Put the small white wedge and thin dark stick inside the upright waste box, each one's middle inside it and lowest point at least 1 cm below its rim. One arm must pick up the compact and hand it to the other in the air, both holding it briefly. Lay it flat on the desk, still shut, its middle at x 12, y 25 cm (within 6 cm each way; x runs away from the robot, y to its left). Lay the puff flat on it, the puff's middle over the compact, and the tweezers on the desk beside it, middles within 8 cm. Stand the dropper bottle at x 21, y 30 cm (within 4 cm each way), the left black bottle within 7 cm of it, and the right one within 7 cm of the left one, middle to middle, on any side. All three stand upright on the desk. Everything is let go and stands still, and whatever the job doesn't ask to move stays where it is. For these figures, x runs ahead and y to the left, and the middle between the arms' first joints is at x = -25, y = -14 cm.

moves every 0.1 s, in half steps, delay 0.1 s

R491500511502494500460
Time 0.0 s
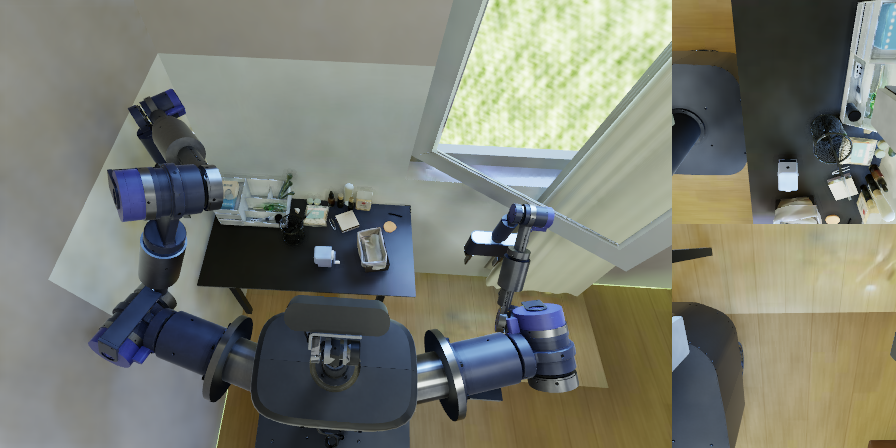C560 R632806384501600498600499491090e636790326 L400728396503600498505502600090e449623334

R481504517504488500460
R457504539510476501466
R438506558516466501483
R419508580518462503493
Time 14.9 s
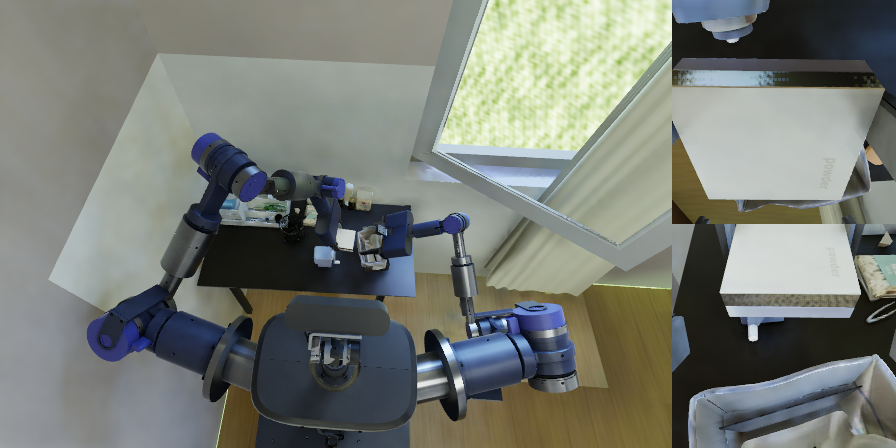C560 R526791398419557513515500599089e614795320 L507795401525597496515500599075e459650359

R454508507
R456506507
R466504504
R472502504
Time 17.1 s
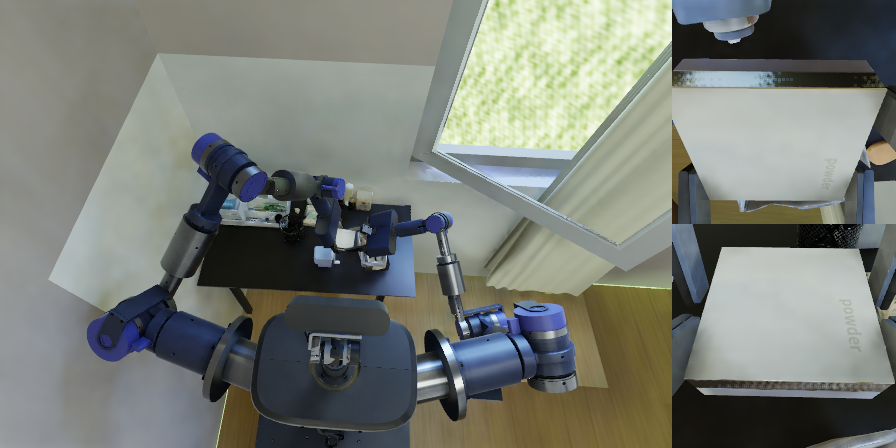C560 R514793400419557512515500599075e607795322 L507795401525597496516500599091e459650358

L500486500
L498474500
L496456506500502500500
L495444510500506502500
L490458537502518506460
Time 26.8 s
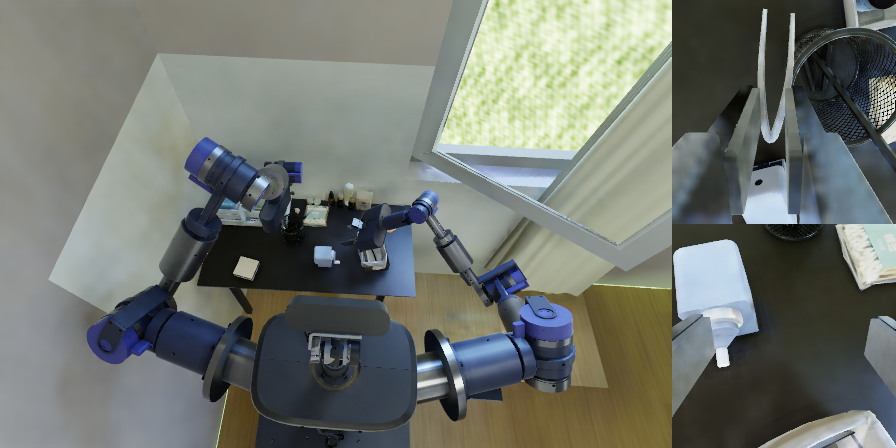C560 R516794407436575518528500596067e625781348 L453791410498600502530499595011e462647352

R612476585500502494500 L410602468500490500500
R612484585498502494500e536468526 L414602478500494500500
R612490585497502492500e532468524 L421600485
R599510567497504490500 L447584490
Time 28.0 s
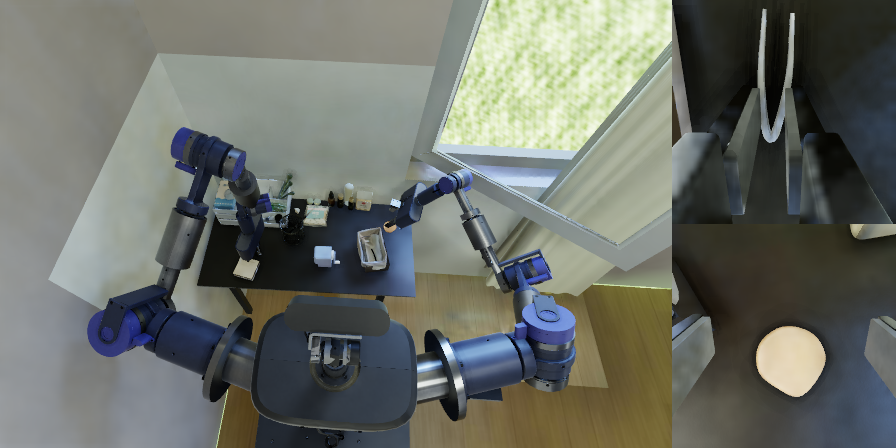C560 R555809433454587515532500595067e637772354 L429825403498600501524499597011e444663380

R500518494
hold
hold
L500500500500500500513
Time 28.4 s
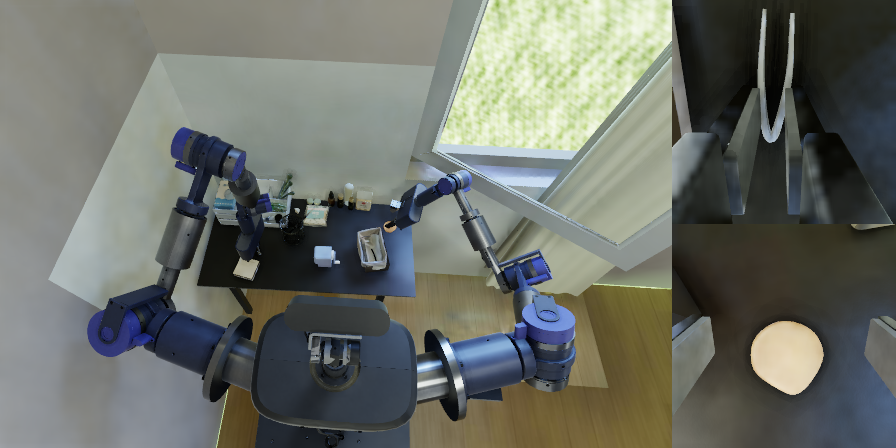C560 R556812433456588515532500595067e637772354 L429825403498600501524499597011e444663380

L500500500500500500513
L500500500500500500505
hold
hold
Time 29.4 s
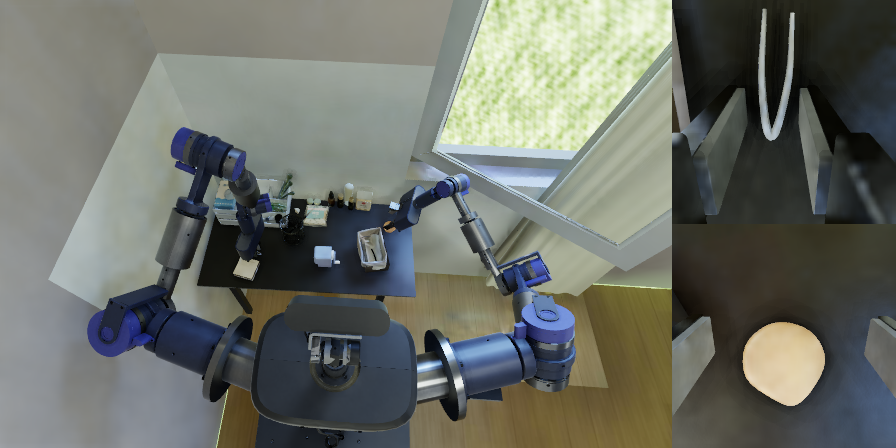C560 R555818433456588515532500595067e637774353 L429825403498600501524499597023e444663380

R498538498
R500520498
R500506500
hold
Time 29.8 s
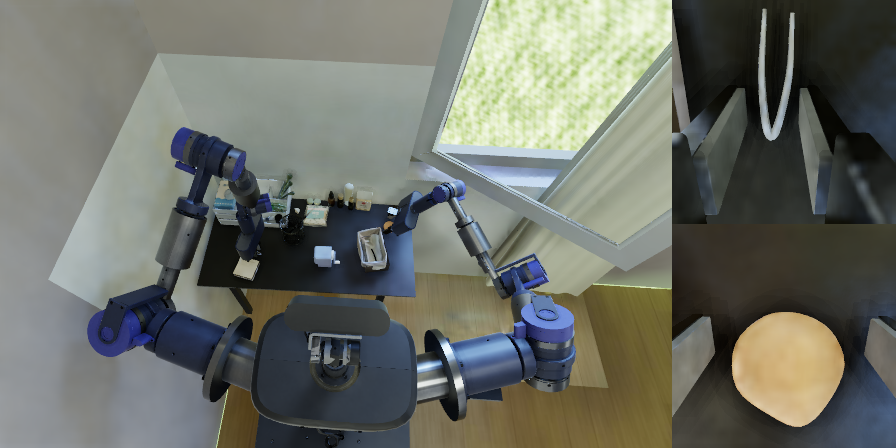C560 R555824433456589515532500595067e636776351 L429825403498600501524499597023e444663380

hold
R500502500
R500504498
R502504498
R500506500
R500506500
R500504500
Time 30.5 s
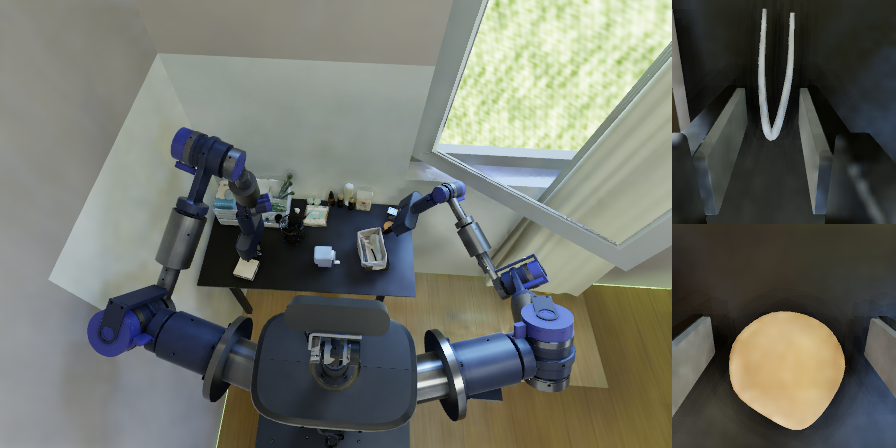C560 R555825433456589515532500595067e636776351 L429825403498600501524499597023e444663380

R500506500
R500506500
R500500500
R500500500
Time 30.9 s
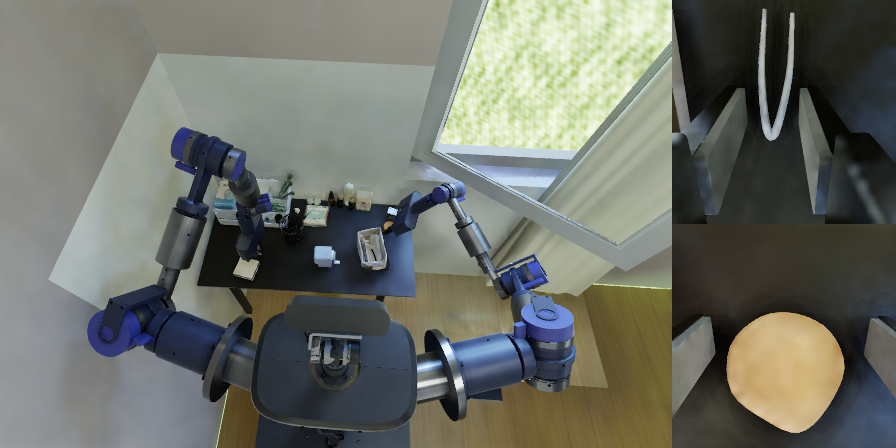C560 R555825433456589515533500595066e636776351 L429825403498600501524499597023e444663380

R500500498
R502498498
hold
R500500500500500500473
R500500500500500500473
R500502498500500500489
R500500500500500500494
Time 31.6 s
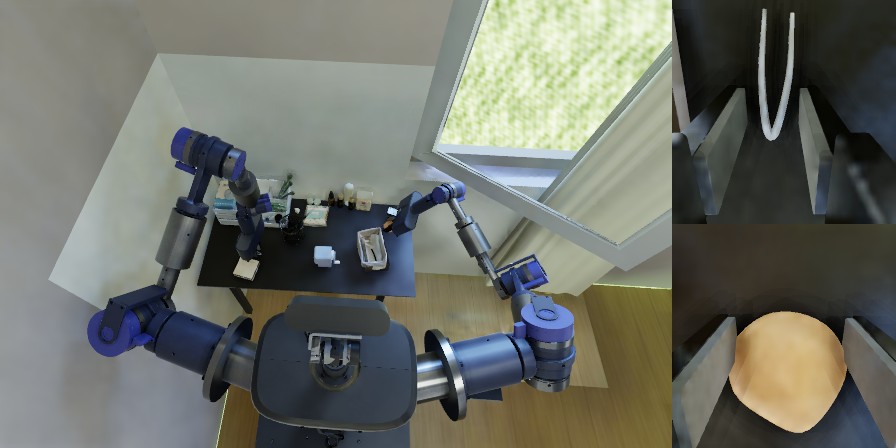C560 R555825433456589515532500595045e636776351 L429825403498600501524499597023e444663380

R500500500500500500494
R500500500500500500494
R500486500500500500504 L500486500
R500472500 L500472500
R492438505 L506450506500508500500
R485410511500500504500 L511434511500514498500
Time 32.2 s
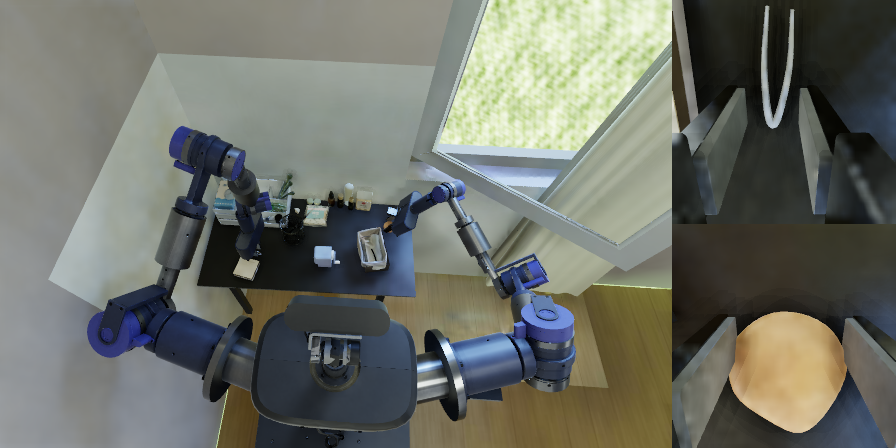C560 R554822432457589514532500595045e635775352 L429822403498600501525500597023e445660378

R473384522502498506500 L524428528500534496512
R464372527503498508500 L535430540500550496512e508458465
R443386512505498508500e450474537 L543424549498562494500e510464467
R425410491505498508500e441488522 L548418553495570492500
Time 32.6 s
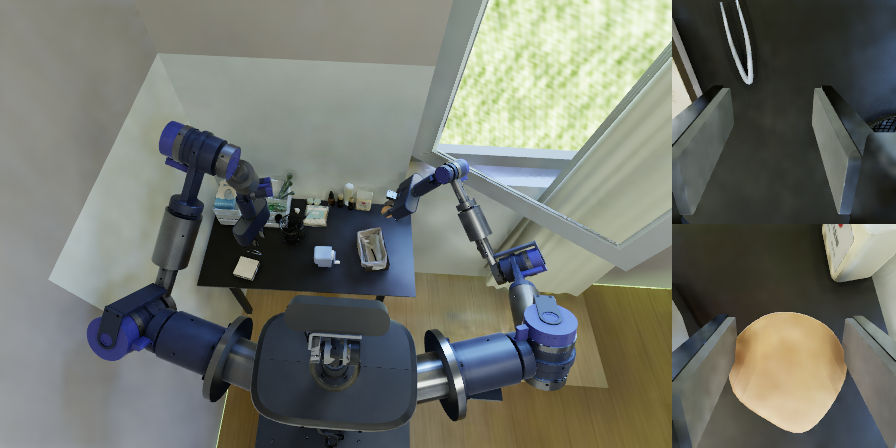C560 R549798436453587515531500595045e631768360 L435807408501600500552500585036e445650372

R399446459503498508500 L540432553496572494500
R384470440503498508500 L535448550494572494500e492498505
R377494426503496508500 L527470544490570495500e499522518
R378510422503496508500e427540463 L521484543486570495500
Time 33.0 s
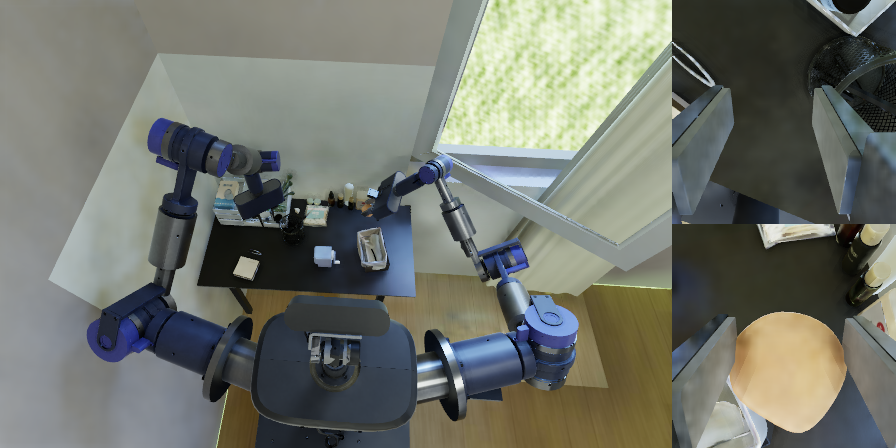C560 R527788427448584516530500595045e618769361 L444793420504600494589499545036e442647371

R380522418503498508500e425544455 L515498537484572497500
R380526416503498508500 L512508535486570497500e512560533
R380528420502496506500 L516506531486570499500e539568519
R380526422502498506500 L522502529488570501500
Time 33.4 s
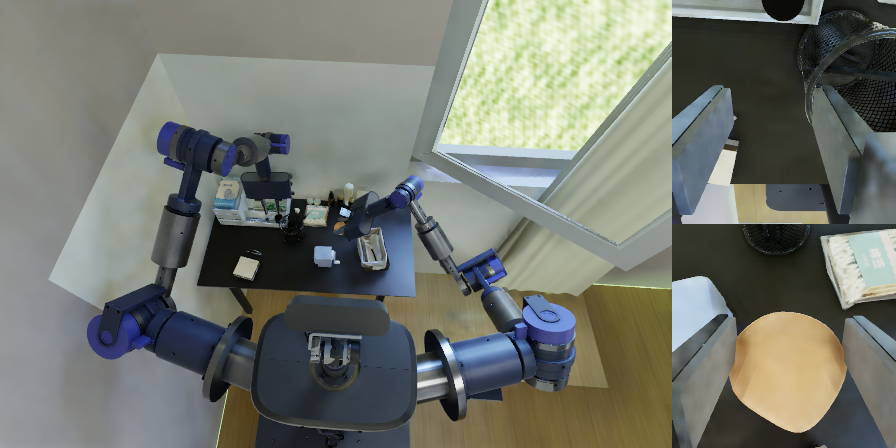C560 R502792410443581517529500596045e604777353 L447792428500598483600498492036e442656377

R377526426503498508500 L530494526490572501500
R375526428501496508500 L534488526492572501500
R371526437501496510500 L542480523494572500500
R368524443503496510500e423506455 L543476519494572502500e558544474
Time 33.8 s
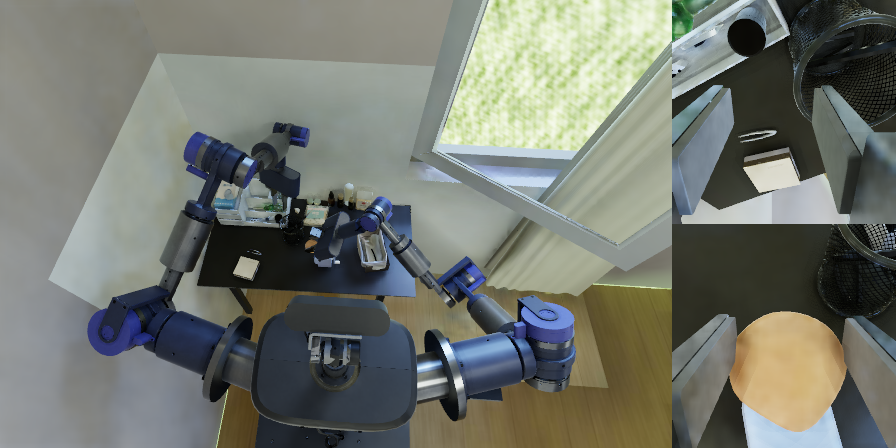C560 R476798396439577517527500596045e590780345 L454790434490597479581496442036e451668378

R365524453503498512500e421498461 L547472517496572502500e560538468
R359520461503498512500 L551472517498572500500
R360524473503496510500 L553468516498574500500
R356522480503496510500 L553468516498574502500e545516461
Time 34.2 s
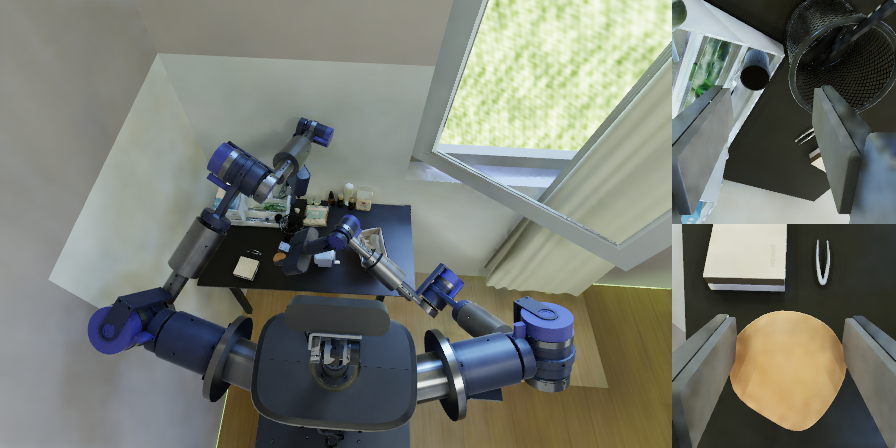C560 R448804387433572517525501597045e574779338 L464784438479597486538495408036e462674372

R373524497502498506500 L551474519500572502500
R386522506e421434513 L549478519500572500500
R422526507e447446516 L541496519500566500500
R454530505 L533512520500560502500e528520474
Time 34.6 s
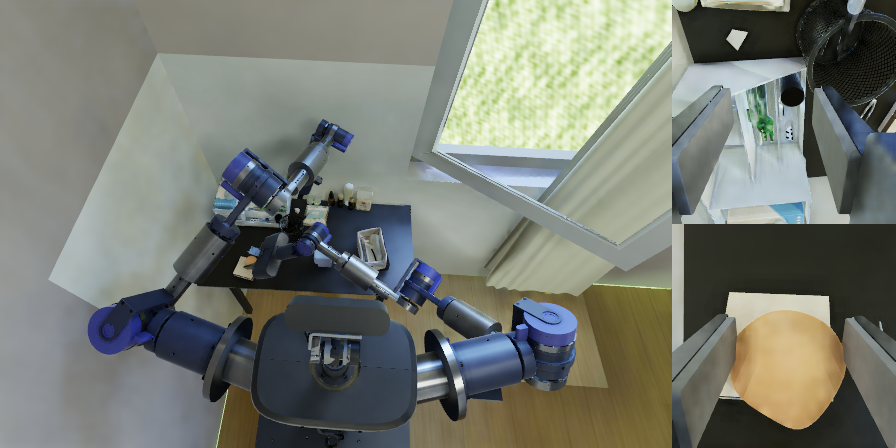C560 R423810387430569517524500597045e558769337 L474780441474596497484493402036e469677366

R482534503 L513540517500544502500e519528489
R496526506 L499564514500528502500
R500514502 L477594514500514504500
L463618513
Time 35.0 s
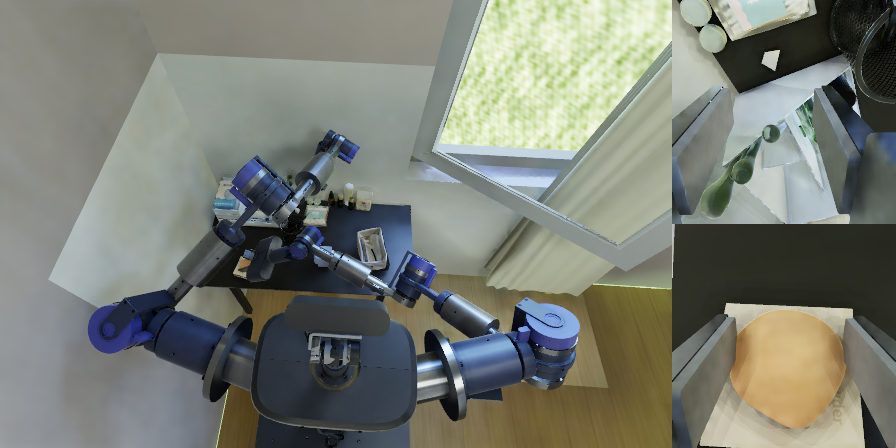C560 R419816387430569517524500597045e556765340 L476789446473596507456494411036e472683364

L460614509500500504500
L464602508
L476570508
L486544505e506548498
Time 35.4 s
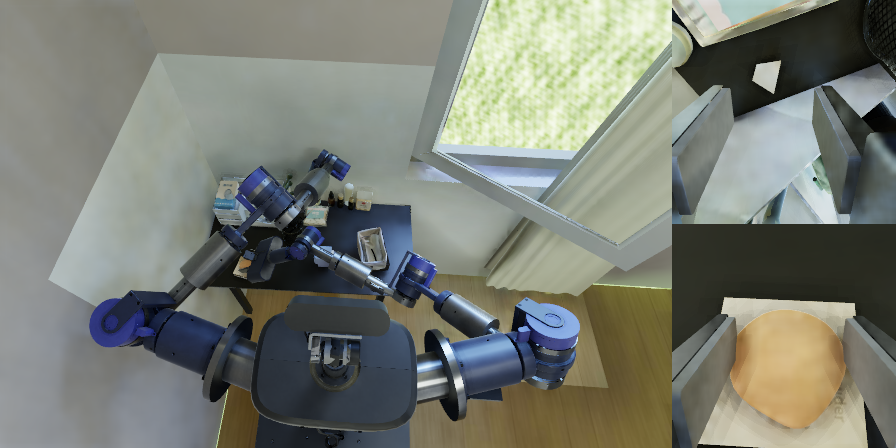C560 R419816387430569517524500597045e556765340 L469811448471595507455492411036e472696367

L494520500e511530491
L498506498
hold
hold
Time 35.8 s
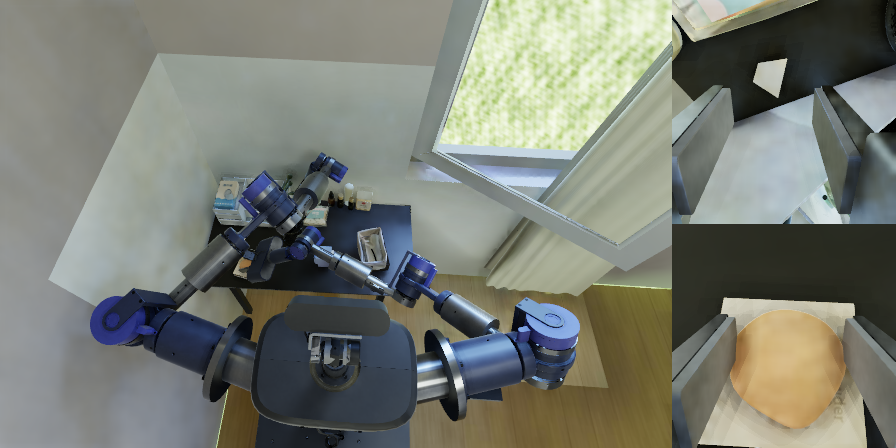C560 R419816387430569517524500597045e556765340 L467814450471595508455494411036e472701367

R500500500500500500520
R498500500500500500520
R500500500500500500507
hold
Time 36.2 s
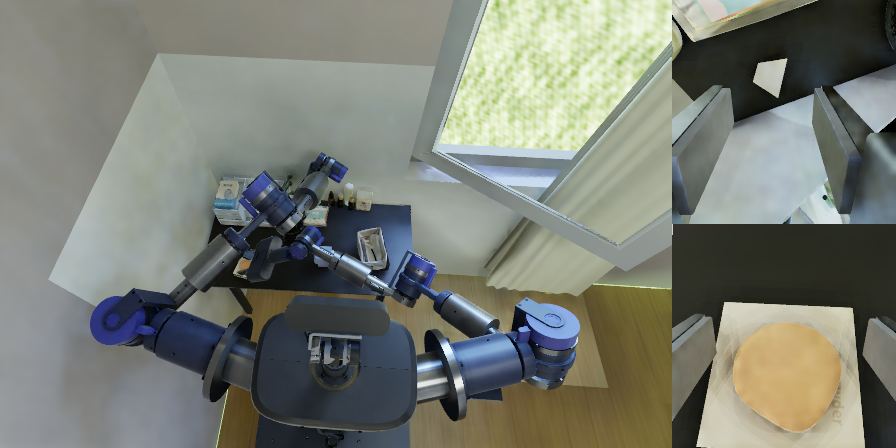C560 R419816387430569517524500597065e556765341 L467814450471595508455494411036e472701367

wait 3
L500510502
L500520502
L496536502
L490546505
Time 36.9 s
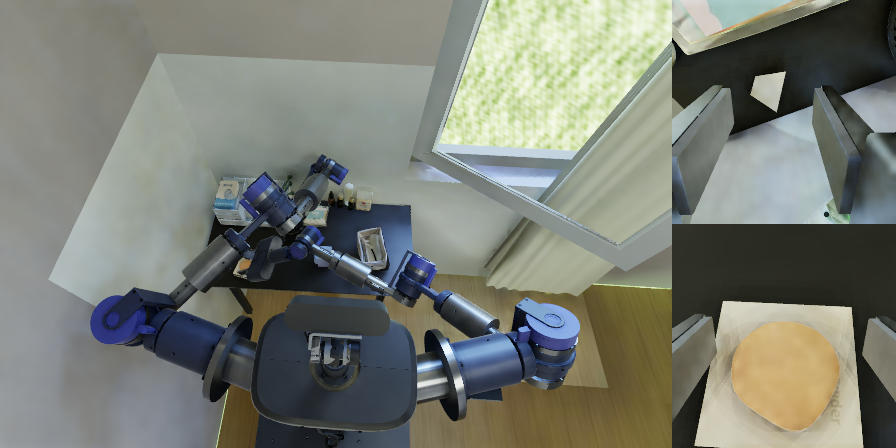C560 R419816387430569517524500597065e556765341 L468817449471595507455493411036e472703368

L488540503e504544496
L490528501e507536489
L498514498
L500504500
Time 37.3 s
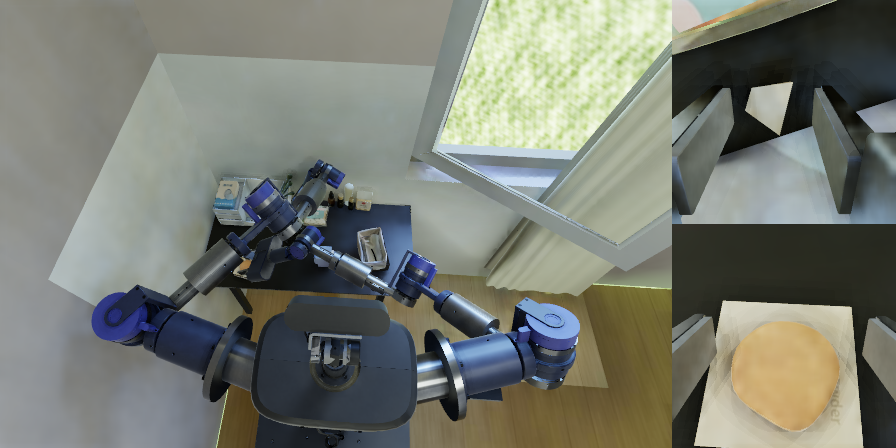C560 R419816387430569517524500597065e556765341 L465824450471595507456493411036e471710368

hold
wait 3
L498500502
L498502502
L496502504
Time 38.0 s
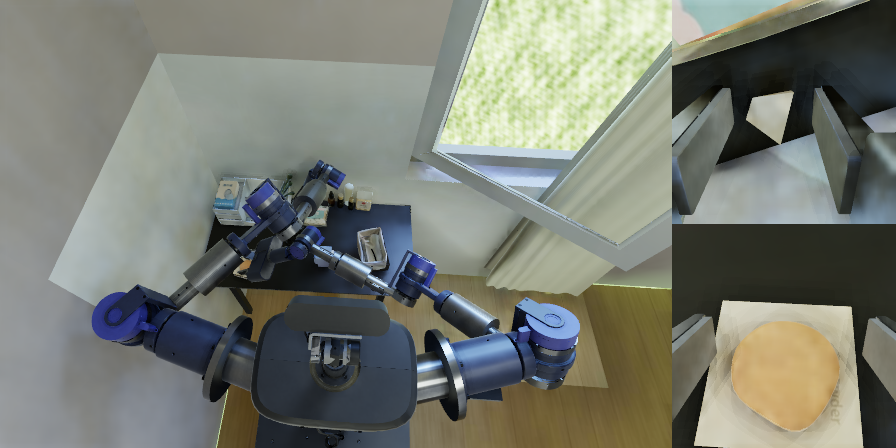C560 R419816387430569517524500597065e556765341 L466824450471595507455493411036e471711368

L496502504
L496502504
L496502502e506510494
Le505508492
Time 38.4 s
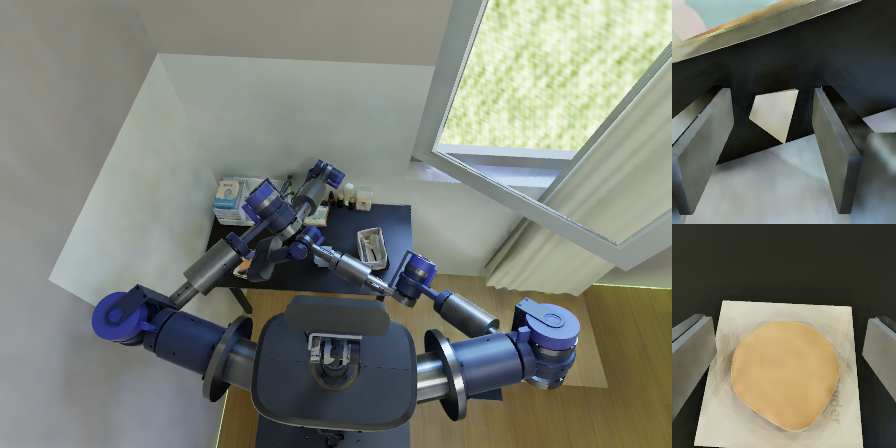C560 R419816387430569517524500597065e556765341 L465825451471595507455493411036e471712369

L498502500
L500504500
L500506500
L500506500
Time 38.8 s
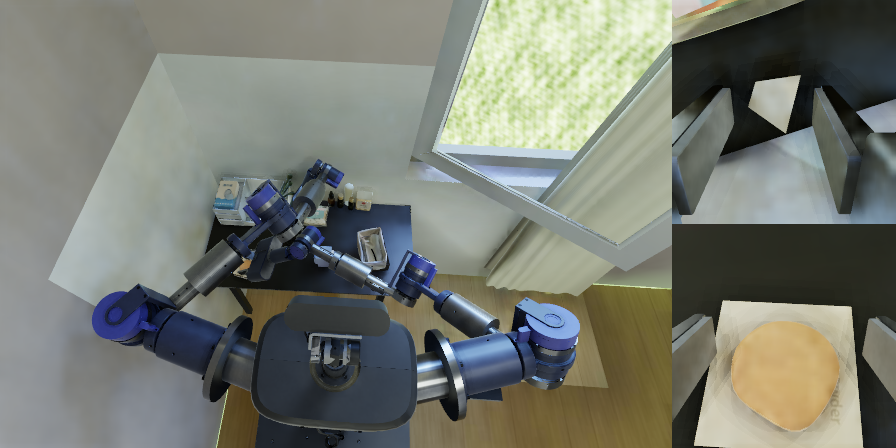C560 R419816387430569517524500597065e556765341 L464825452470595508455493411036e471713368

L500500500
L500500500
L500500500
L500498500
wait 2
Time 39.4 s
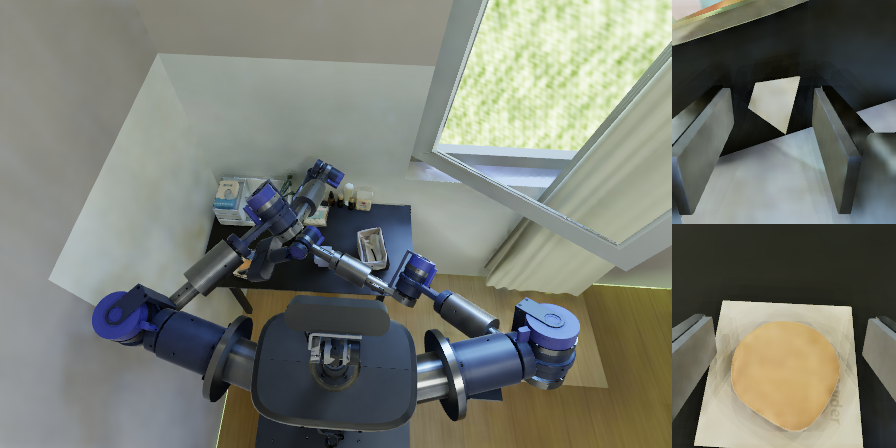C560 R419816387430569517524500597065e556765341 L464825451470595508455493411036e471713368

hold
L500500500500500500473
L500500498500500500473
L500500498500500500490
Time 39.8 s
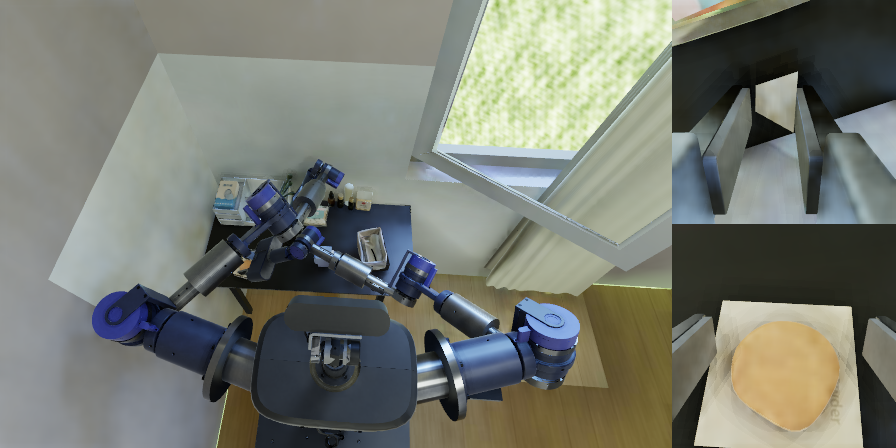C560 R419816387430569517524500597065e556765341 L464825451470595507455493411016e471713368

hold
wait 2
R502486500
R506472498
R524462492 L504490498
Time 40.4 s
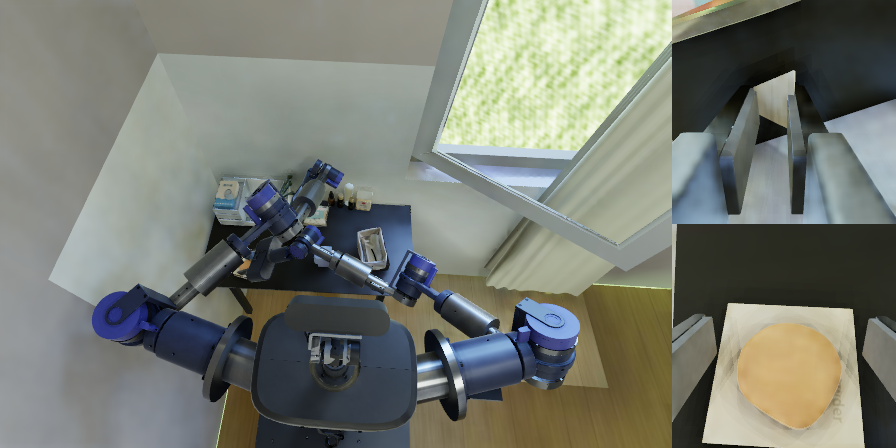C560 R419814386430569517524500597065e557765341 L464825451470595507456493411012e471713368

R539456489 L508478495
R573470479 L519448491
R602486469 L527422488
R626494463 L537394485500496498500
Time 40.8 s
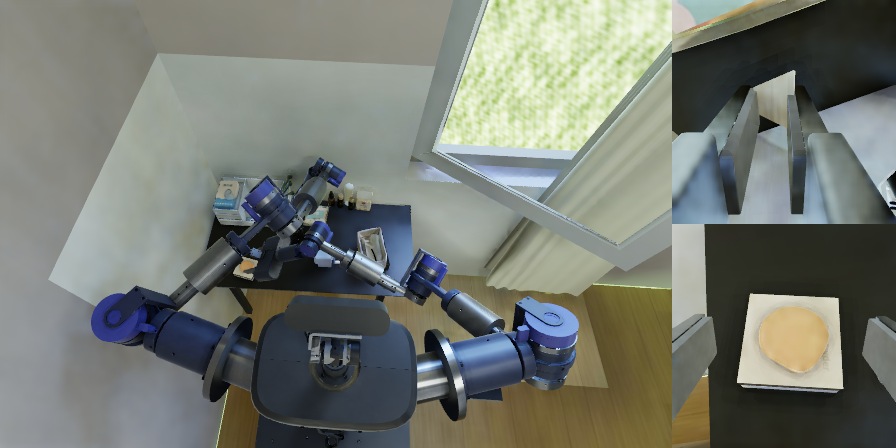C560 R430805383429569517523500597065e568771344 L466819448470595506455492411012e472705367

R634492461 L541378483498494498500
R638490467 L547372483498494496500
R640490472 L549374479498494496500
R641486486498504496500 L558384474494488494500
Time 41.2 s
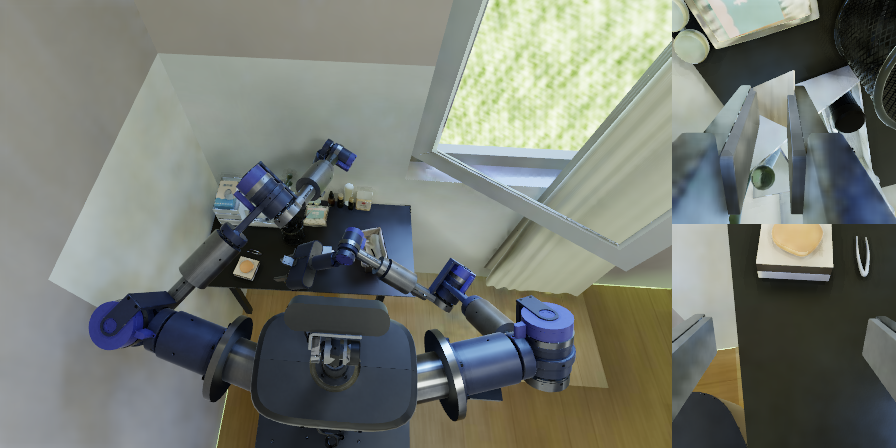C560 R458803375430569517523499597065e591783342 L475794445472596504459491409012e472688366

R642484496498504496500 L566396469489482491500
R641478512500504496500e599514487 L576432467487474487500
R642480524500506494500e593508488 L582464464485468485500e488558531
R639478533498506494500 L599482449483466481500e497556518
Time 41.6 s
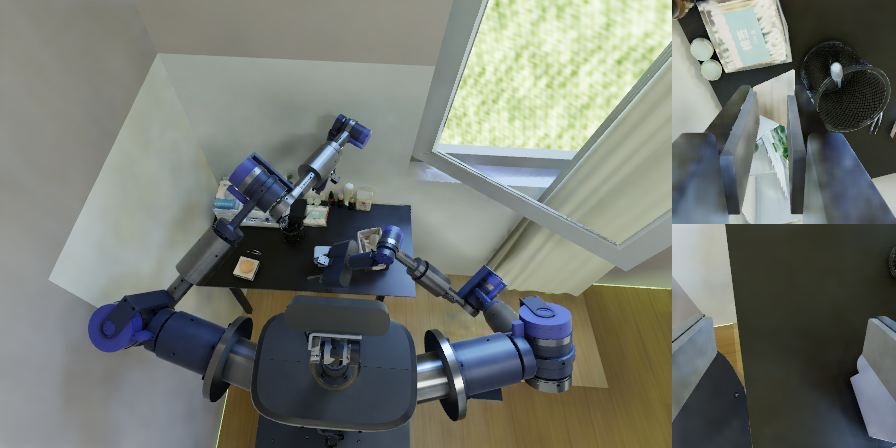C560 R487798375432571518526500596065e613787341 L491774438480598493473488404012e470683366

R637478535498506494500 L608492433485466479500
R639478535500504494500 L609494424488472477500
R639482533500504496500 L609496420490476477500
R639484533e596490467 L605518423493478480500
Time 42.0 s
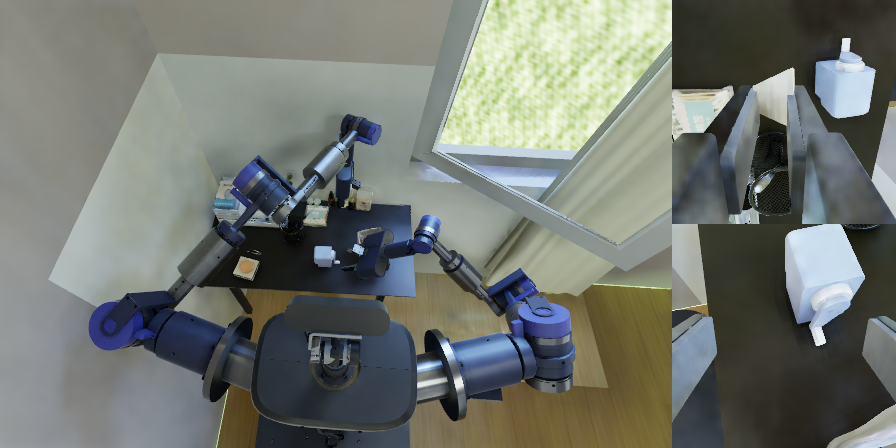C560 R516794382435574520529500596065e634784340 L512774423498598479494479402012e471686366

R640484529e593488458 L599544425495480482500
R640486525 L580578436495486486500
R640486525 L565600448497490490500
R638488525498502498500 L551608456497492492500
